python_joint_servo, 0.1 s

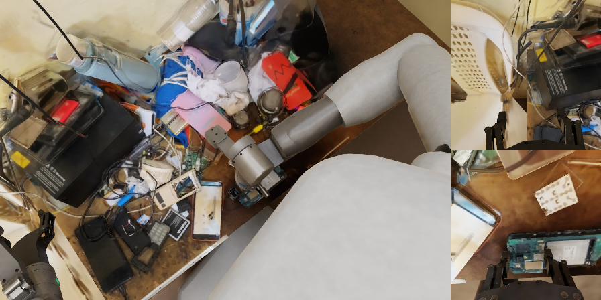R joints 28 45 -78 -110 126 11 -75, 220 -140 25, -1 -1 -100, -19 -98 1, 48. L joints 6 23 4 -125 -36 61 17, 463 224 235, 79 -11 -60, -15 -99 -1, 72. Camera 133 38 940, 20 -23 -95, -76 -65 0
right.servo_j([0.486, 0.777, -1.357, -1.925, 2.206, 0.188, -1.311])
right.gripper.move(0.048)
left.servo_j([0.104, 0.397, 0.069, -2.174, -0.624, 1.062, 0.293])
left.gripper.move(0.072)

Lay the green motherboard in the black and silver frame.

right.servo_j([0.536, 0.780, -1.418, -1.925, 2.226, 0.156, -1.287])
right.gripper.move(0.041)
